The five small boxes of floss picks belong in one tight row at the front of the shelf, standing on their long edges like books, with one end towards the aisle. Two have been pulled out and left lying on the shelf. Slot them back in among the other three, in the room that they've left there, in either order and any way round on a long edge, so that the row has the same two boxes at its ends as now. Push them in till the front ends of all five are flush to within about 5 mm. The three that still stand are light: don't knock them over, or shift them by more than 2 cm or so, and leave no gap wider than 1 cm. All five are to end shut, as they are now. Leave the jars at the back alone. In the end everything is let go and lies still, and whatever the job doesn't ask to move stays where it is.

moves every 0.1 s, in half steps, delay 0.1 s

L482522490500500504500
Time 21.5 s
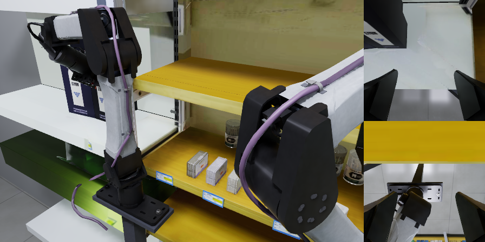C525 R586569342526587541584500446087 L434569465545555570584500446087

L463544478500502507500
L449564468499502510500
L455554474500502507500
L462548462497500511500
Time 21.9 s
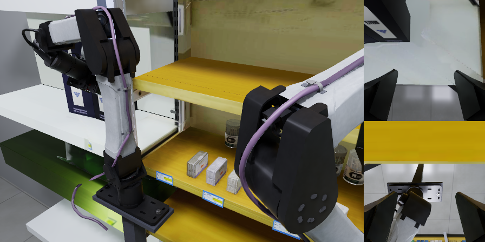C525 R586569342526587541584500446087 L429575462543556571585503447087

L462540451496500517500
L454544434495496522500
L463530445496498519500
L472522437492498521500
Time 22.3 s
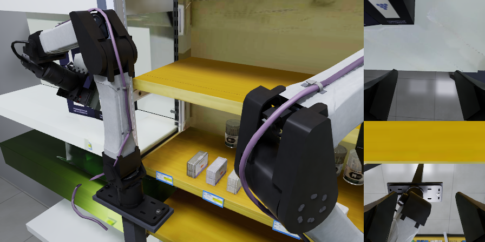C525 R586569342526587541584500446087 L422582455537561570585507449087

L475512430492496524500
L475514412488492526500
L485508427489494521500
L492506423485496521500
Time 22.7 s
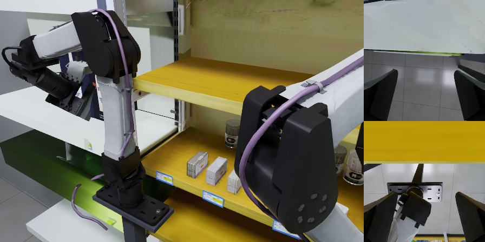C525 R586569342526587541584500446087 L415586445525568569586517452087

L499508416482496521500
L500512398478492521500
R485508502501502497500 L508508391473492521500
R468516506504504495500 L512506391472492522500
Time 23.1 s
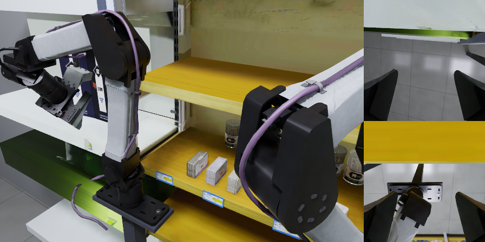C525 R586569342526587541584500446087 L412587434514574566586524455087

R458522505505506492500 L517506395472492520500
R460518504509512492500 L524506395469492519500
R465516505511518495500 L531506395467492518500
R475514506511522498500 L534506403467494516500
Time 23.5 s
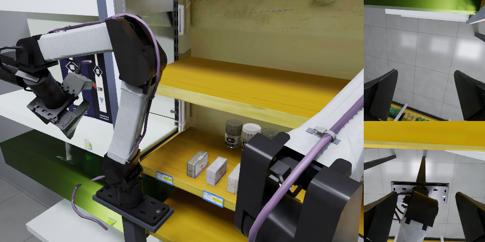C525 R578573343526586544587499450087 L412587420499582557585531457087

R478512509513522501500 L540504402466492514500
R481508512517526504500 L546502400464492513500
R487506510517526504500 L547504409467492511500
R487502513518524506500 L555500411465494512500
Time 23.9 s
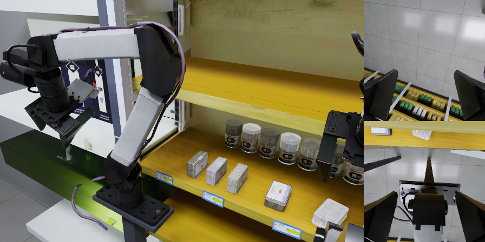C525 R571576344523585548587504450087 L415585405484589543583536457087

R485500517519522507500 L563500411462492512500
R487498517518520506500 L560500422466494510500
R488496522518518506500 L571494432466496514500
R487494525518518506500 L581490437466498517500
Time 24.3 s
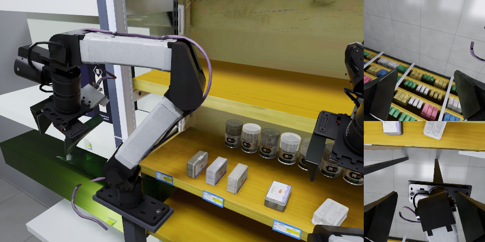C525 R567577346519584551587510451087 L421583396473591531581539455087

R489496524517516504500 L578492447471498514500
R484496527517514504500 L577486480485508510500
R481498531517512501500 L575486510499516503500
R485498528514512500500 L566484522506516501500
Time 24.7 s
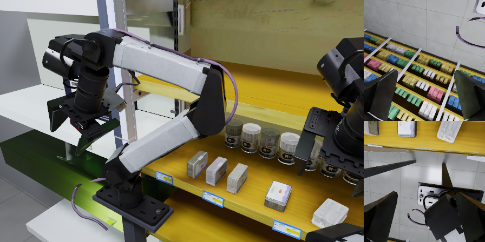C525 R562576349513581558588517456087 L431580392463590524574544450087

R475506535516510495500 L564476531516512495500
R463508542521506492500 L562470539523510488500
R468508536520504490500 L546474525520500487500
R472516539524510490500 L546478521520496483500
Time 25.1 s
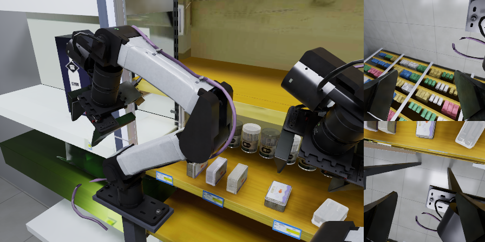C525 R553578353508578563592518465087 L440577400470588537565548441087

R467520542529512489500 L544480517521492480500
R448528545532502487500 L550478528521498477500
R449540546532506487500 L557478528521500473500
R457548548532510487500 L558478525518498468500
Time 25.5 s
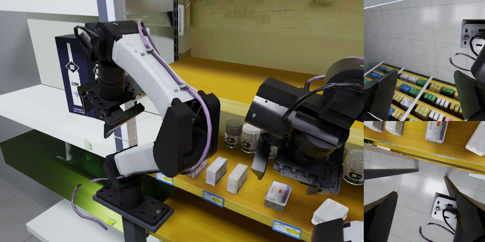C525 R546584357512572568594513469087 L447574406480586547566547441087

R463554547531512490500 L552476519515490467500
R476558548529514489500 L554478515510488463500
R489562547524516490500 L562478516507492462500
R499564548524518490500 L557476512504488462500
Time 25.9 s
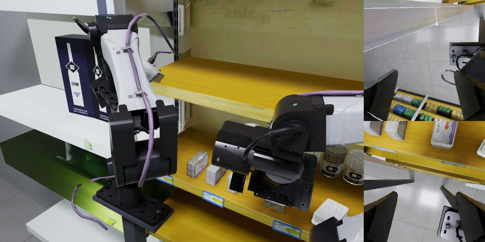C525 R541596361521565573594507467087 L456572410498584554569541440087

R500536538520514494500 L535482507503484475500
R514534541517516494500 L533480503502480473500
R526536545515520493500 L542476502501484471500
R544552548513524487500 L554468507503488467500
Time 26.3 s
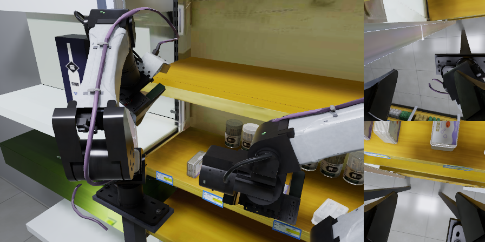C525 R541606366529562573591505460087 L465570411511583554574530439087

R532536536510514486500 L535474507503486475500
R534522547510514486500 L537470503501488476500
R543510561513516487500 L543462501502490473500
R559514567511520484500 L556456498503500470500
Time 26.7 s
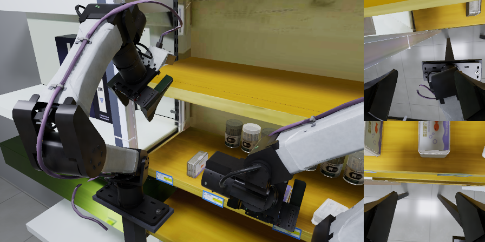C525 R547615372541560569585503447087 L474566410526582552575517436087

R543506546508510483500 L552458496502504473500
R519494531508500486500 L543460497502504477500
R508488516509496487500 L537462498503506482500
R511490510506498487500 L529466501502506485500
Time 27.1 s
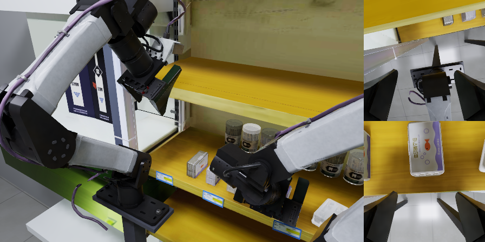C525 R551617377546558567582501443087 L481563408538579547570509429087

R515492505503500486500 L524470504504504488500
R518492503503502486500 L523472502503508489500
R514494500503502489500 L523474500504510491500
R510494501502500492500 L523474500504512491500
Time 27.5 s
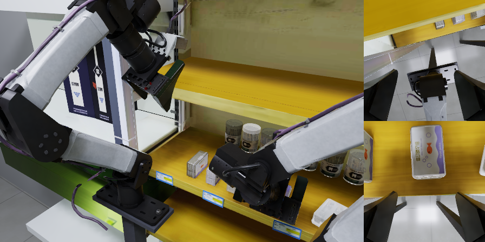C525 R552616378547556569583500443087 L484560407543578545567506426087

R509498499 L522476498504512491500
R506500499 L522474498504512491500
L521476496504512491500
L518480498505510492500
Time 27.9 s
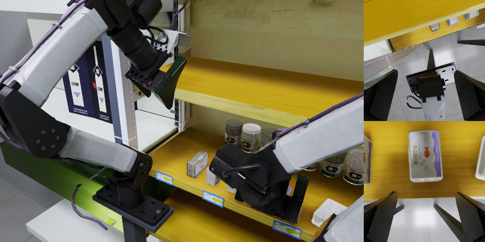C525 R553616378549554569583498444087 L486558406548577542562504421087

L513482501503504493500
L509484504503502493500
L508484505503500493500
L509486504503502493500
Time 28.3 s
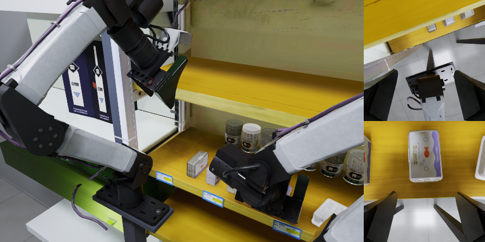C525 R553616378549554569583498444087 L487558405550577540560504420087

L508486505504500495500
L506488506504500495500
L504490507
L504494507
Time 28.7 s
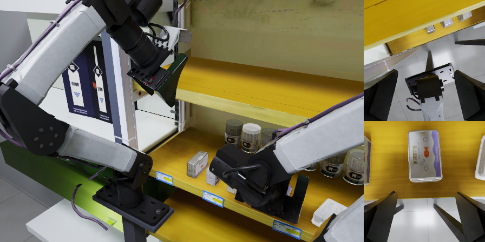C525 R553616378549554569583497444087 L487557405551576541560503420087

L503496505
L504498502
hold
hold
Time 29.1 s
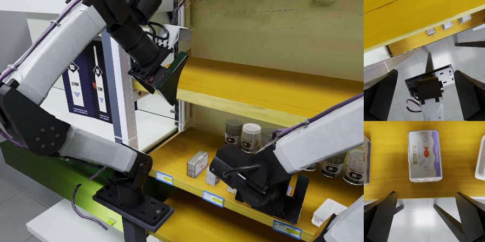C525 R553616378549554569583497444087 L488556406552575541560503420087

hold
hold
hold
R490498530504490507500
R482498558508480514500
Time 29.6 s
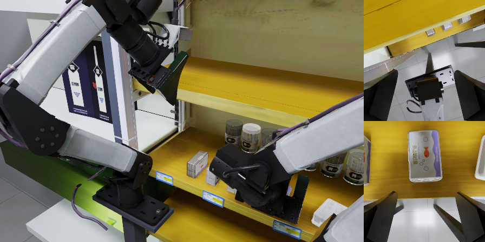C525 R553616378548554569583497444087 L488556406552575541559503419087

R478496563510478515500
R487500570509478511500
R500506571507480507500
R510514550503488505485
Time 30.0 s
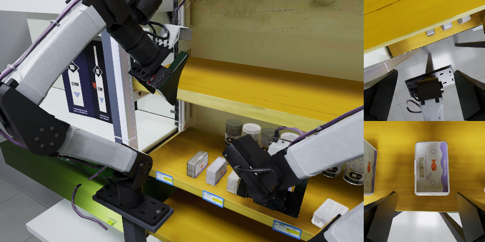C525 R555617385543554572585502448087 L488556406552575541559503420087

R505518530499492503485
R491512520500492504460
R488506515503494505468
R489504512503496505480
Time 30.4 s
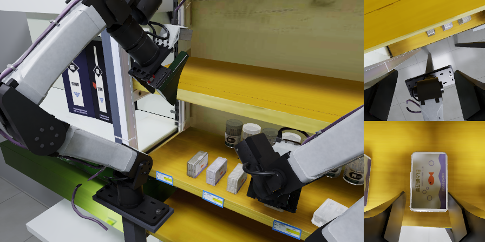C525 R558619388542554573586501450056 L488556406552575542560503420087

R490504511500498504489
R491504508500498504489
R491504508500498504489
R497488499498500501490 L512512474491510496500
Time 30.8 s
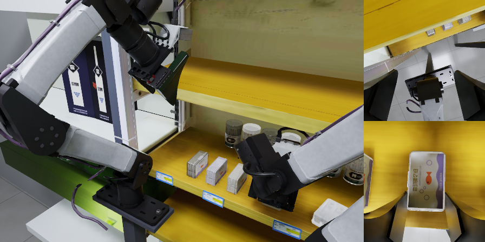C525 R558619389541554574587501450052 L488556406552575542560503420087

R506474487495504496490 L524522447480518494500
R506474487495504496490 L521522451480514494500
R497484469492488495490 L521526447477508493500
R487496454490474495490 L522526444473504491500
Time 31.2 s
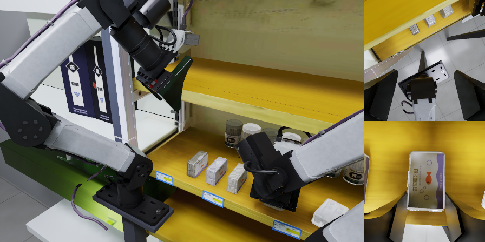C525 R559618387542555572587499450052 L492558399558577528549496413087

R488502458491476496490 L519522455479506492500
R487516454486468492490 L522518456476500492500
R486522452484464489490 L531516448475502490500
R485518457485466491490 L529514449479508492500
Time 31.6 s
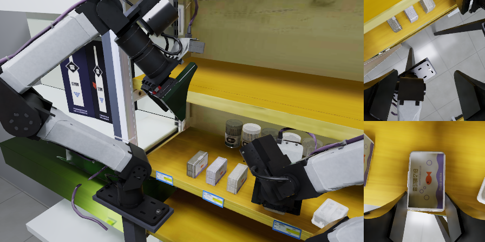C525 R557619381532557576593497463052 L497562389561578511539482409087

R480510465487464491490 L529512444478504490500
R480510468487462491490 L532508445475500490500
R480512468487462491490 L531510440478504490500
R476508470489460490490 L532506438476502492500
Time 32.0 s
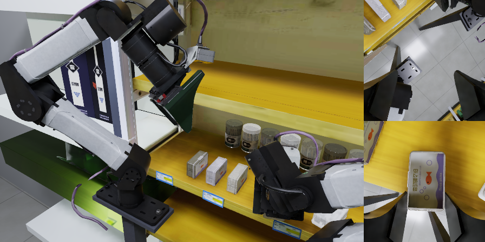C525 R554619378522557579597495477052 L500564380563577497529473408087

R474506474489458490490 L533504432476502492500
R472504475492458491490 L531506429476504492500
R469494477495454492490 L525506456482498494500
R461484479496448490490 L520504483491490496500
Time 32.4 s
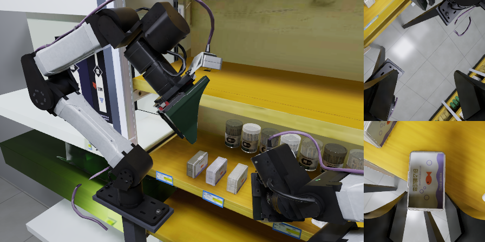C525 R551618375507558581600493497052 L504565367565574481519460410087

R457468484501444490490 L516500499496488498500
R454458486505442490490 L511504503500492500500
R451440490511442491490 L507506503
R452422495516442492490 L507506503
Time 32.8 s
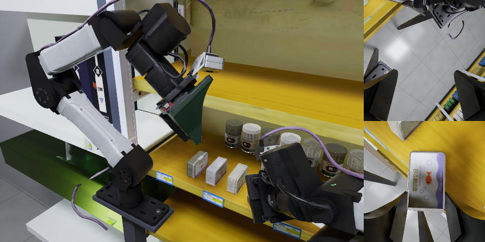C525 R546615373491556582598489518052 L505565367567572483523458412087

R451406497522442493490 L504506502
R454400498525442494490 L502504503
R461398498528446492490
R465396496531448490490
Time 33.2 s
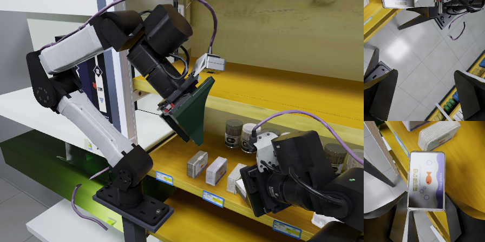C525 R541605373472550582590483541052 L506565367567573484524458412087

R465396496536448489490
R466394495536448489490
R466398495540450489490
R465398493542448488490
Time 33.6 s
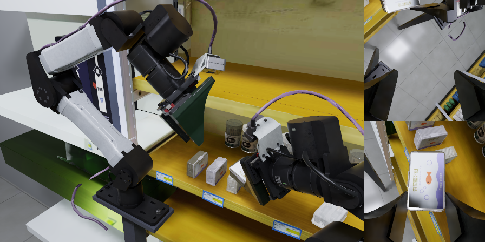C525 R538592374457540581576469557052 L506565367567573484524458412087

R462404493545448489490
R464404494546450490490
R460408492549448491490
R455406493553448490490
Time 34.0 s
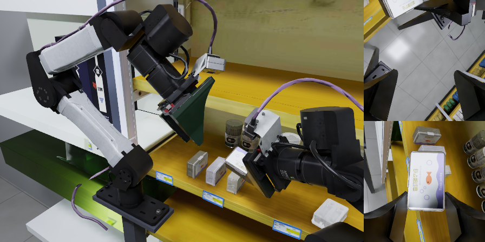C525 R536587374444535575561456566052 L506565367567573484524458412087

R454406494557446493490
R451406493560446493490
R453414492560446493490
R449428487560446493490
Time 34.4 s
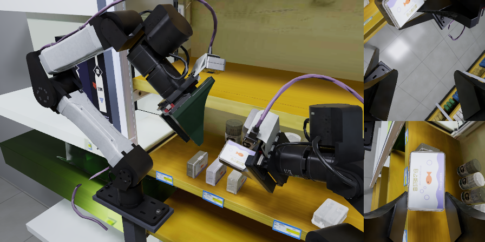C525 R533582374433527569546443568052 L506565367567573484524458412087

R450442480557446493490
R450458477552446493490
R453460470552446496490
R458460470550450497490
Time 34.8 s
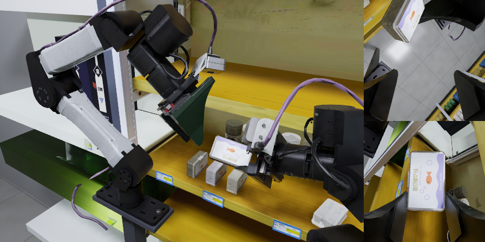C525 R527579373419517556528427562052 L506565367567573484524459412087

R462462469544456499490
R467464469538462500490
R472466470533466500490
R475472471531470500490
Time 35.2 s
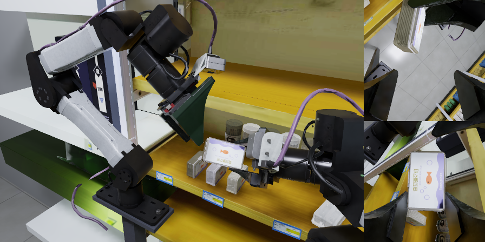C525 R524578371412512546518419556052 L506565367567573484524459412087

R478474472529470501490
R479476473526474500490
R485476479520480502490
R488478484515486502490
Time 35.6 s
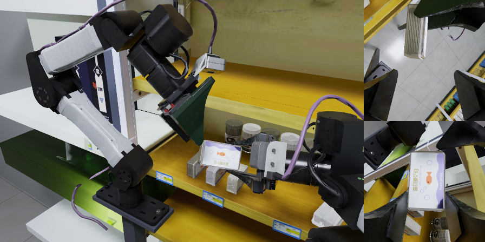C525 R522577368408509538512414550052 L506565367567573484524459412087

R492482486513488501490
R493484488511490503490
R494484490511492503490
R495484492508492502490
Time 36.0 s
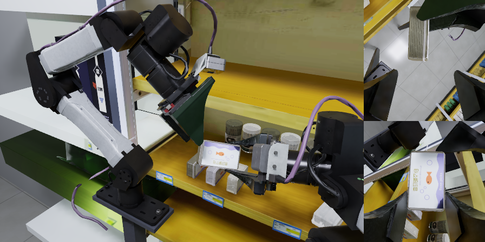C525 R521576368407508535511413548052 L506565367567573484524459412087

R495484492508494502490
R497488495506496501490
R498490497
R499494498
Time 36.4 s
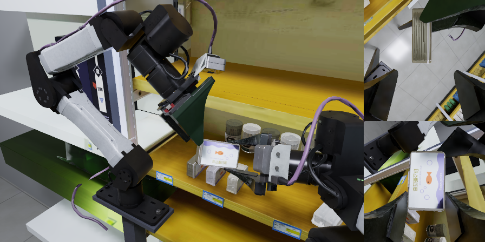C525 R521575367406506533511412546052 L506565367567573484524459412087

R499496498
hold
hold
hold
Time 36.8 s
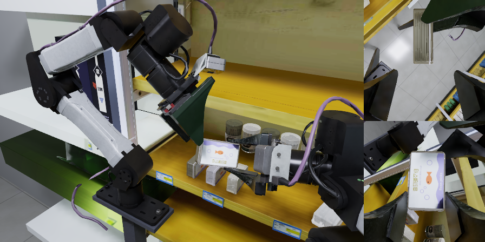C525 R520574367406505532511411545052 L506565367567573484524459412087

hold
L516512492499506498479
L531524485496512498479
L543538485496510498487
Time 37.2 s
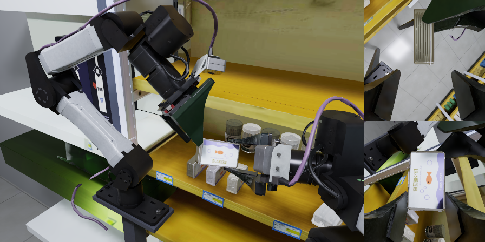C525 R520574367406505532511411545052 L506567367566573484524459412073

L547538485496508498500
L538524486498508497490
L527512490497506495490
L518498491496504493460
